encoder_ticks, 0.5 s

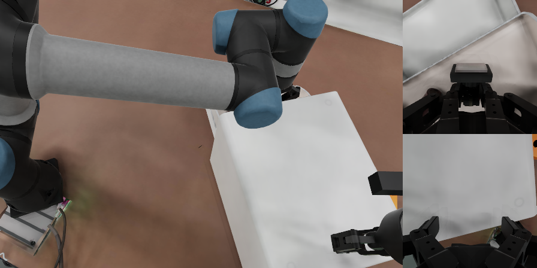R joints -203 -117 117 -88 -90 17, 141 -239 322, -3 -2 -100, 39 -92 1, 85. L joints -196 -62 80 -105 -90 -70, 429 7 196, -2 3 -100, 14 -99 -4, 23. Camera -1 -1 832, 39 18 -90, 41 -91 0
-264,719,3376,1046,1025,2237,85,-180,1341,2956,850,1020,1253,23

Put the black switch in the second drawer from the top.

-264,719,3376,1046,1025,2237,85,-180,1345,2972,828,1020,1252,41
